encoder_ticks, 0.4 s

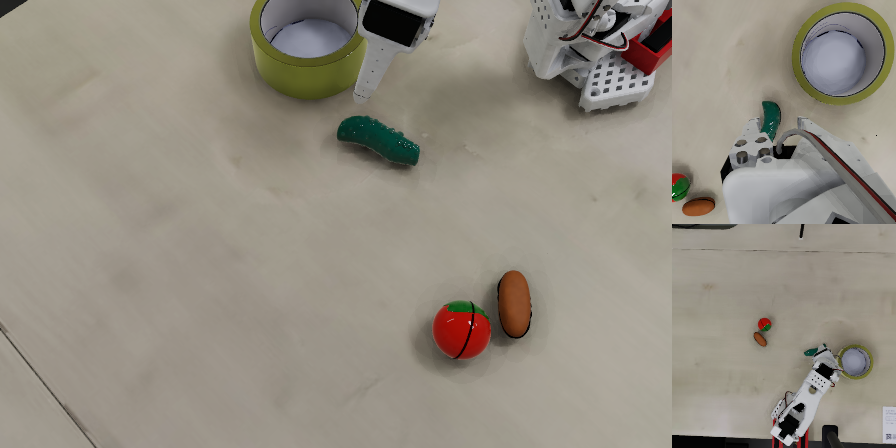R joints 31 -28 40 63 65, 156 -88 71, 22 -14 -96, -84 -53 -12, 35. Camera 414 169 530, -29 -34 -89, -74 67 -2
2400,1727,2498,2765,2792,35

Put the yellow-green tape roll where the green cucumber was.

2483,1871,2363,2772,3018,35
